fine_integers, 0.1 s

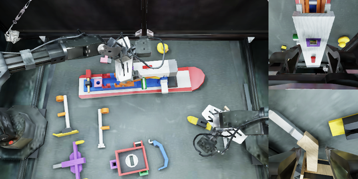R 47 -301 22, 14 -28 -95, 68 72 -12, 41. L 216 18 124, 5 -53 -85, 99 11 -1, 51. Camera -127 -7 849, 35 5 -94, 3 -100 -4
4729,-30088,2217,10390,26985,-3219,4076,21598,1751,12434,17907,19993,-5173,5059

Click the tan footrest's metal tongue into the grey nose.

4908,-30247,1994,10632,26866,-3264,4018,21592,1738,12408,17908,19994,-5170,997
